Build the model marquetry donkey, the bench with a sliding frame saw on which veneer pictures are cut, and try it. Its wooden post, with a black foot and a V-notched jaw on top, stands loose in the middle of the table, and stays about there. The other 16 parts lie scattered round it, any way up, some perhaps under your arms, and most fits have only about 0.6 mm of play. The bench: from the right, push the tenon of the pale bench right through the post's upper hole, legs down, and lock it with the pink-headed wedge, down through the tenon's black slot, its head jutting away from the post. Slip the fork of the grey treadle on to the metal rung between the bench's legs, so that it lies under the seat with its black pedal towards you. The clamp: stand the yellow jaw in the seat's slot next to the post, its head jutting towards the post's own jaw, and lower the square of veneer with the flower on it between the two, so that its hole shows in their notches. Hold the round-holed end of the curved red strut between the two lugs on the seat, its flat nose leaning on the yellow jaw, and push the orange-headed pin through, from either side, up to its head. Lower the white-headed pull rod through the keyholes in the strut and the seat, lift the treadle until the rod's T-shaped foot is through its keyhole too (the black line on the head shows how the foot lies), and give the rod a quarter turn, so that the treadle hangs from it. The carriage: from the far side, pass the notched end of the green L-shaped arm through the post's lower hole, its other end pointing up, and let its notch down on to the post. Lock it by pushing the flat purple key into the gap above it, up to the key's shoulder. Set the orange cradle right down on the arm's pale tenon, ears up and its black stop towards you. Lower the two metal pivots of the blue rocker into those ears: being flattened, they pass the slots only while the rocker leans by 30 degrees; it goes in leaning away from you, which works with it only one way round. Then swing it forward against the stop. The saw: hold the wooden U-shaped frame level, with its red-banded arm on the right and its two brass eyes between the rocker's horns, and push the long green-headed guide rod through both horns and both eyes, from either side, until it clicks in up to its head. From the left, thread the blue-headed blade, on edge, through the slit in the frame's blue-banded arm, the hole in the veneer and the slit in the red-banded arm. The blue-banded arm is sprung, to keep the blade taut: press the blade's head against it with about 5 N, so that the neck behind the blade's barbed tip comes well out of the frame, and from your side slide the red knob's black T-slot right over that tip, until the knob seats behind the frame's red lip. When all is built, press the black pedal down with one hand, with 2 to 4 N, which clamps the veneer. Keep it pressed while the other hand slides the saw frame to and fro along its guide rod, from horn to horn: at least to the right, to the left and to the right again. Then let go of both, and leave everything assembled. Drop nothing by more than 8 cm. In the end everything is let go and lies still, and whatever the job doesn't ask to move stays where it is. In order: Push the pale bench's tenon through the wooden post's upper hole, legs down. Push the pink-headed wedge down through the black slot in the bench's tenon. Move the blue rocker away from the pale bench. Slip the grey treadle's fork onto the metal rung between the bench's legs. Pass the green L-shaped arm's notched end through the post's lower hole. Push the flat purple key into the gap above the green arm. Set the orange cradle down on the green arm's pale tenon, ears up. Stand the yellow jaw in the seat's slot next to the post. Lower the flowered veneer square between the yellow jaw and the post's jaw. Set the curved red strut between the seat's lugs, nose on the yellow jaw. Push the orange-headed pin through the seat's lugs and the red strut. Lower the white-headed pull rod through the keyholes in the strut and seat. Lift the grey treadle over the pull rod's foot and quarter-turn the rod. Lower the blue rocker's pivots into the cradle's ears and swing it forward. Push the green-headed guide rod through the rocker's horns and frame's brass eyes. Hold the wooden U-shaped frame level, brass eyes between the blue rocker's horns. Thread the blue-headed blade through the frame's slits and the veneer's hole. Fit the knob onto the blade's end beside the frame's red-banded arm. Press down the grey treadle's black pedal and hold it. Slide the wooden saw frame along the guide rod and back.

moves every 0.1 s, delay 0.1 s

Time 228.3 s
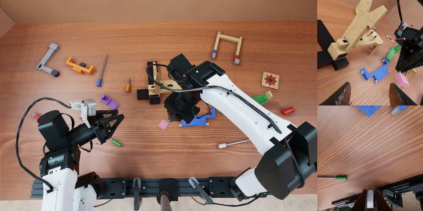C572 R511665293466591478574511434008 L470656294580528553558439446041

R482481510501493508492 L515492497482505491500
R488486506501495506492 L515491497482505491500
R493490502500497505492 L515491497480505490500
R494492502501498504492 L515491497480505490500
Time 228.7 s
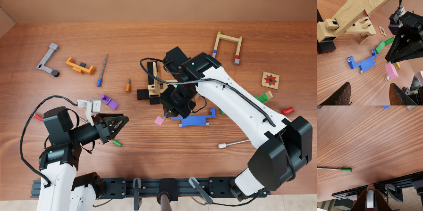C572 R507662295464590476577514437008 L475657290585531543549422461041

R494492502501498504492 L516491496480505490500
R495492502501499503492 L516491496480505489500
R496493502501499503492 L516490496479505488500
R497495501 L517490495479505487500
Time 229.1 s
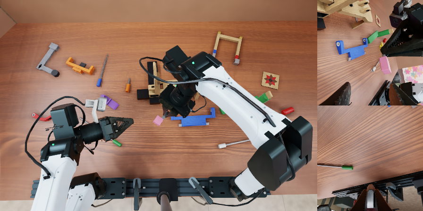C572 R506661295462589477577516438008 L479659287589533532540411480041

R499498500 L519489495479506487500
L519489496480506488500
L516489499485505490500
L514487502491504492500
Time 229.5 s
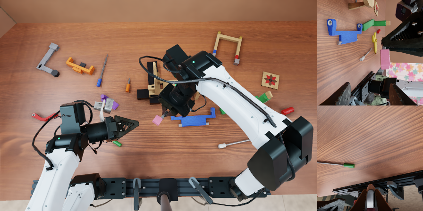C572 R506660295461589476577517439008 L484660285592531522532405500041

L513487503495503493500
L513490502496503494500
L513494499494503495500
L513498496493502495500
